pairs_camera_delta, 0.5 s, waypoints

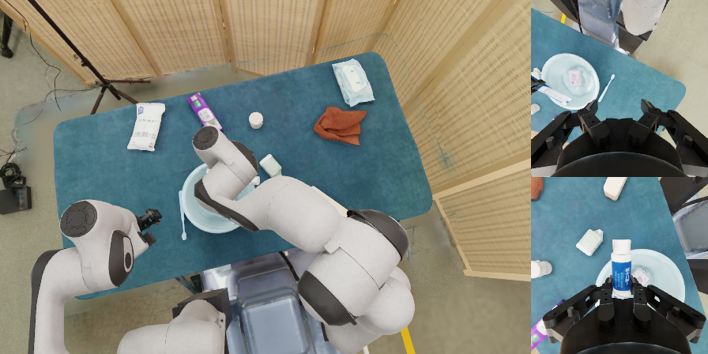R -98 4 1108, 15 31 94, -18 94 -28, 30. L -346 154 924, 0 23 97, -78 61 -14, 85. Camera 1227, 0 -24 -97

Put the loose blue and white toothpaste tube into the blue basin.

R: position x=-43 y=+56 z=-20 rotation rx=+1.3 ry=+7.0 rz=+3.8 grip=-30 | L: position x=+0 y=+0 z=+0 rotation rx=+0.0 ry=+0.0 rz=+0.1
